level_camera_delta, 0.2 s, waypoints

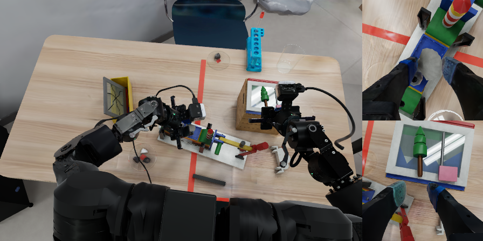R 252 667 308, -3 77 64, 100 0 5, 27. L 24 766 294, 51 86 9, 14 2 -99, 31. Camera 863, 0 92 39, 100 0 0

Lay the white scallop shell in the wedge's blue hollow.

R502497501501501500499 L510504503500503499469
